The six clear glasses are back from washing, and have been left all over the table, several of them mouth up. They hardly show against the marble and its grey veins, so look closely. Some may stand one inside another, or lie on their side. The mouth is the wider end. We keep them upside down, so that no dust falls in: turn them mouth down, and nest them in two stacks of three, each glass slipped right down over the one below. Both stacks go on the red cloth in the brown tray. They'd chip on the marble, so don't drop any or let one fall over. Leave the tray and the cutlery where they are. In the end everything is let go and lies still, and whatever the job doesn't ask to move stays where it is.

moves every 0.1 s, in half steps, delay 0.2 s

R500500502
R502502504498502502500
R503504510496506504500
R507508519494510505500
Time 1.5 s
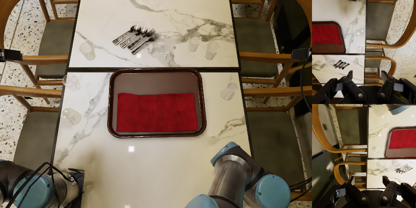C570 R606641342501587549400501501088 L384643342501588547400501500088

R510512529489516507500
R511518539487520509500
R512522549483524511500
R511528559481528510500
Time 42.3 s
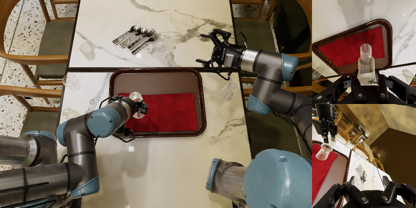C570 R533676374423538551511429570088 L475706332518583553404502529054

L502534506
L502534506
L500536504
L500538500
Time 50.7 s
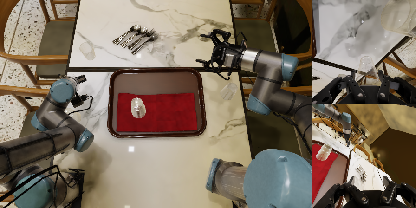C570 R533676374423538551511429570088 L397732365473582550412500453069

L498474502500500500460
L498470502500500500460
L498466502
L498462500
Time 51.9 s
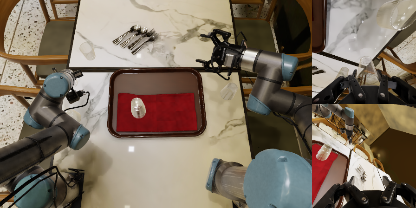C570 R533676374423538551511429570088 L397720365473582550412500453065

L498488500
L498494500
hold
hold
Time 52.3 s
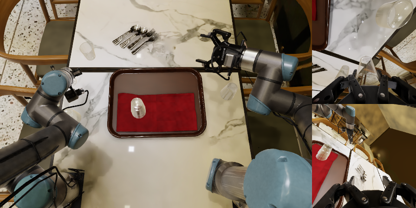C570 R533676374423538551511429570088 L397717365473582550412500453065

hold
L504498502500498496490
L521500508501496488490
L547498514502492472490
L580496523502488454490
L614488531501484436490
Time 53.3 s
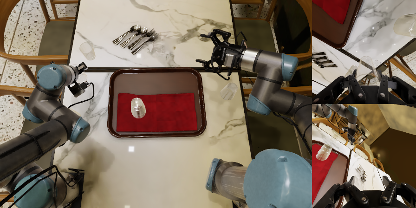C570 R533676374423538551511429570088 L409715369492586550418522448065

L715390548489484383490
L711366541485490382490
L700348530481496384490
L683336519479504390490
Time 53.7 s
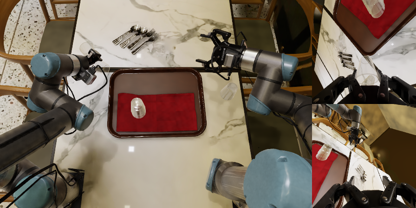C570 R533676374423538551511429570088 L434707375527583549440554441065

L662332505478510398490
L637336495477514408490
L612348485478516420490
L588366481481518432490
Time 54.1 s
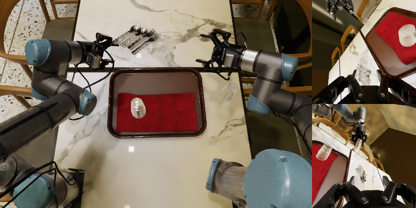C570 R533676374423538551511429570088 L457688378562565543470571436065

L566390479484518447490
L544420481487514463490
L527450486492510477490
L515472491495506488490
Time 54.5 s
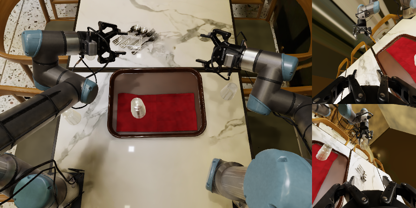C570 R533676374423538551511429570088 L468671376582547534487572432065

L508488495497502494490
L504496498
hold
hold
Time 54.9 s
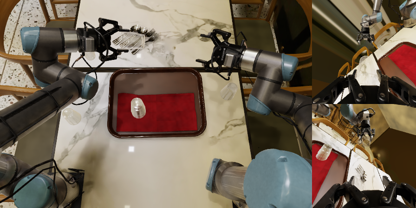C570 R533676374423538551511429570088 L471666375586541530490571430065

hold
R488500501498498498500
R458496503496498496500
R411488503495496492500
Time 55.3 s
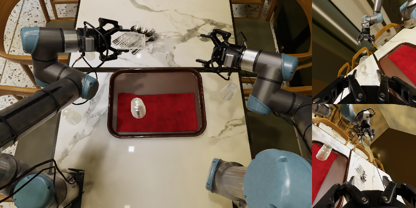C570 R533676374423538551511429570088 L471666375586541530491570429065

R361476501495496490500
R316460495497496490500
R284444488498498494500
R273432478502502500500
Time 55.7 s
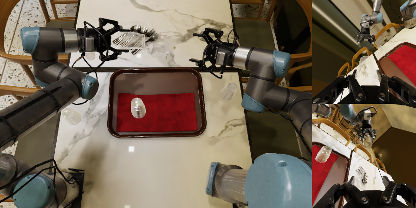C570 R525675374424542549508430571088 L471666375586541530491570429065

R288426471504504504500
R328436470505504508500
R384454476503502506500
R429470484503502506500
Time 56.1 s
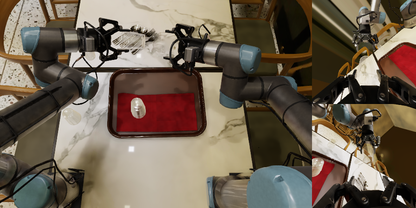C570 R499668372424543549506430571088 L471666375586541530491570430065

R462484493
R482492497
R492496499
hold
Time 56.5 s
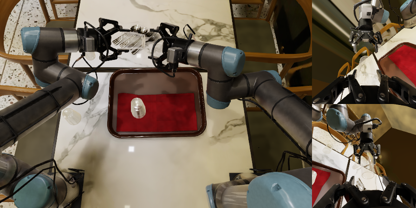C570 R488663370424541550509429570088 L471666375586541530491570430065

hold
hold
hold
hold
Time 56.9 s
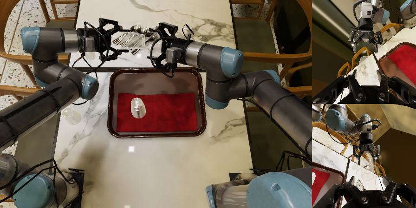C570 R487663370424540551509429570088 L471666375586541530491570429065

R494506505
R485510511
R475514516
R468516517
R464514517
R462512517
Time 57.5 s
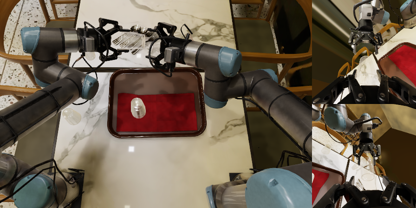C570 R486664371424540551509429570088 L471666375586541530491570429065

R471508512
R469508512
R471508510
R473506508
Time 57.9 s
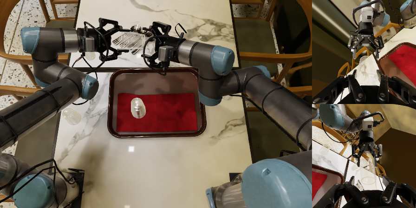C570 R482665373424540551509429570088 L471666375586541530491570429065

R477506508500500500460
R483506507500500500460
R490504505500500500460
R494502503
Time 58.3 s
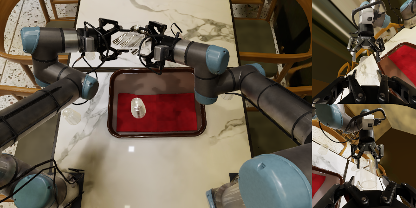C570 R479666374424540551509429570088 L471666375586541530491570430065

R496502502498500500460
R498500500498500500460
R498500500498500500460
R500500500500500500460
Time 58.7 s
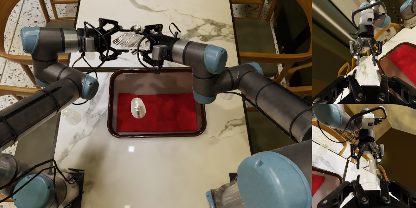C570 R478666375424540551509429570055 L471666375586541530491570429065

R500500498500500500460 L500498498500502500523
L500498498500502500523
R510492497 L490492499500502500523
R518486497 L482484501500502500523
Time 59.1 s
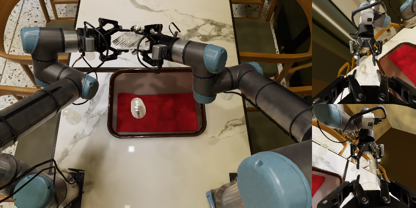C570 R477666375424540550509429570055 L471666375586541530491570429065

R528478496 L474478504500500500519
R535472495 L467474505
R537470493 L465472505
R537470493 L463470505
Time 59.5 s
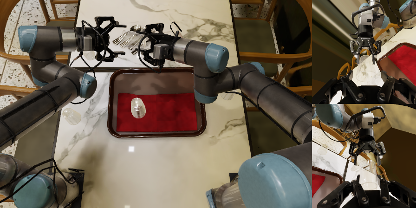C570 R479665375424540550509430570055 L469665375586541529490570430087

R529476494 L472478504
R520484496 L480484502
R512490497 L488490501
R508494497 L494496502
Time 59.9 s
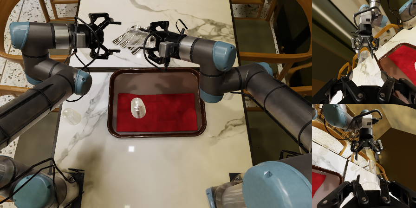C570 R483662374424540550509430570055 L465662375586541530491570430087

R504496496 L496498502
R504498496
hold
hold
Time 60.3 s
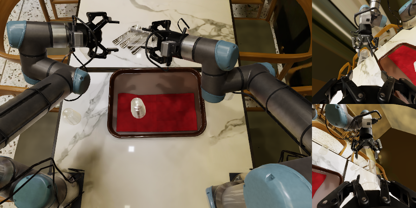C570 R484661374424540550509429570055 L464661375586541530491570430087

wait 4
R498506500500500496490
R496520498501500490490
R497544492504500480490
R495572482507500466490
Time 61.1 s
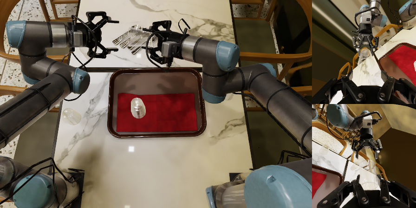C570 R484661374424541550509429570055 L464661375586541530491570430087

R500604470510500453490
R506630454511498437490
R517652439512494423490
R530668422515488409490
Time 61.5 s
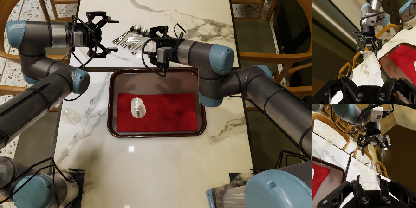C570 R484669372429548552500427568055 L464661376586541530491570430087

R546674407516482399490
R565674395515474389490
R582664384516468383490
R596650379514462379490
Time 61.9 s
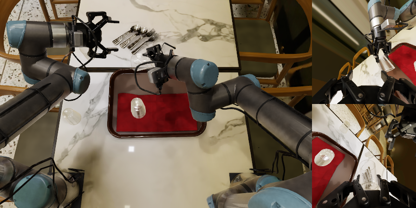C570 R487688364448567553472428564055 L464661376586541530491570430087

R608628378512456379490
R614606383512454383490
R613580393509452388490
R608558404508454398490
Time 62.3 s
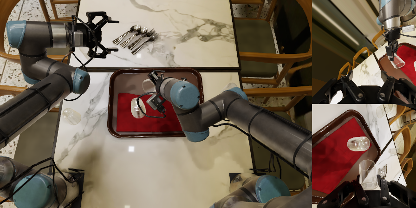C570 R497707350478583552432449553055 L464661376586541530491570430087

R595540419505460410490
R579524436504466426490
R558514455503474444490
R538506471503484464490
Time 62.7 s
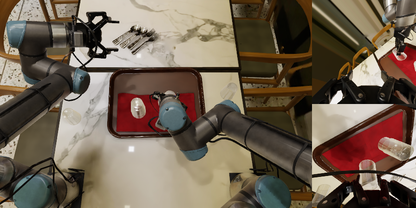C570 R510716338505585553409482536055 L464661375586541530491570430087

R521502484502490478490
R511500493501496490490
R504500496
hold
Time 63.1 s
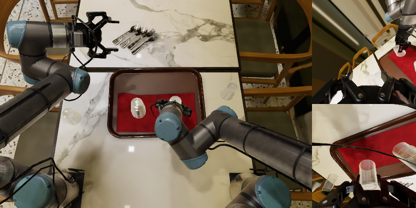C570 R516717333515582555404499528055 L464661375586541530491570430087

hold
L500504504502500502500
L495518514507498507500
L487540531513496517500
L476570550522492530500
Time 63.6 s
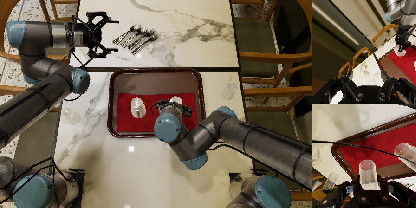C570 R516717333516582555404500528055 L464661376586541530490570430087

L464598567528492544500
L449624582535492559500
L430646591538494573500
L412660593541496586500
